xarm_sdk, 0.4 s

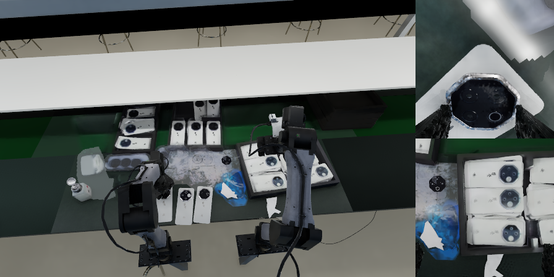R 279 -245 312, 46 0 -89, 0 -100 1, 94. L 256 210 19, -2 0 -100, 71 -71 -1, 52. Camera -131 19 999, 56 -3 -82, -9 -100 -2
right.set_servo_cartesian([279.3, -244.8, 311.8, 179.6, -27.6, 0.3])
right.set_gripper_position(850)
left.set_servo_cartesian([255.6, 209.7, 19.5, -179.3, 0.6, 45.0])
left.set_gripper_position(470)

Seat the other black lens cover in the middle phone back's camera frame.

right.set_servo_cartesian([279.2, -244.8, 311.8, 179.6, -27.6, 0.3])
left.set_servo_cartesian([255.5, 209.8, 19.6, -179.3, 0.6, 45.0])
left.set_gripper_position(562)
